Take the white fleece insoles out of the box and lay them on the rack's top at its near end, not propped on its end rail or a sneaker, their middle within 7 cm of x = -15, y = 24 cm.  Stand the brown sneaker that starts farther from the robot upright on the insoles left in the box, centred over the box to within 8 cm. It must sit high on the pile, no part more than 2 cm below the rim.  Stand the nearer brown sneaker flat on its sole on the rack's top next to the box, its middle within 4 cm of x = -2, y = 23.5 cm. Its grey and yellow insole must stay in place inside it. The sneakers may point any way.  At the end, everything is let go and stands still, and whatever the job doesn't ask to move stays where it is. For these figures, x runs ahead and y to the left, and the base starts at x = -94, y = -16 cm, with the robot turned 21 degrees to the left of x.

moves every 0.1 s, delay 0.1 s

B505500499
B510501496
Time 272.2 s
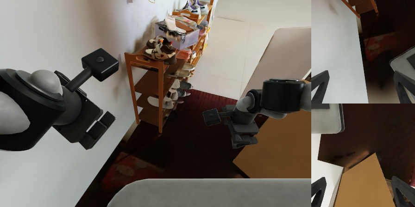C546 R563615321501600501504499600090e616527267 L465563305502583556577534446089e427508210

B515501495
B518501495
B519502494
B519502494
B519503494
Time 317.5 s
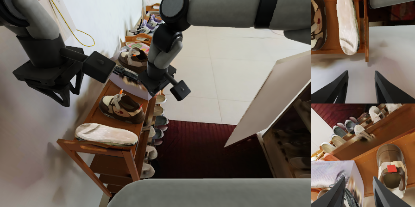C547 R498592350494597523430513430038e568518304 L452562311492600501482500402036e430498223

done
